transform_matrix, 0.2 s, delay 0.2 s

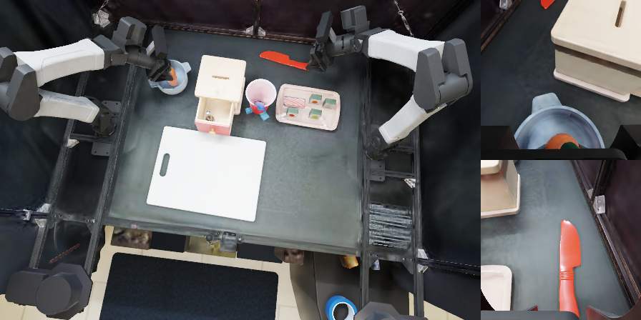R 299 -224 61, 15 74 -65, 98 -21 -1, 59. L 199 264 63, 21 -68 -70, -95 -31 1, 33. Camera -294 -23 954, 23 1 -97, 9 -100 1
right matrix: 0.146 0.977 0.155 0.299 0.635 -0.212 0.742 -0.224 0.758 -0.010 -0.652 0.061; gripper: 0.059
left matrix: 0.224 -0.951 0.212 0.199 -0.668 -0.308 -0.677 0.264 0.710 0.010 -0.704 0.063; gripper: 0.033

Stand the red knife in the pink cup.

right matrix: 0.158 0.973 0.166 0.303 0.612 -0.228 0.757 -0.222 0.775 -0.018 -0.632 0.061
left matrix: 0.224 -0.951 0.212 0.199 -0.668 -0.308 -0.678 0.264 0.710 0.010 -0.704 0.063; gripper: 0.000
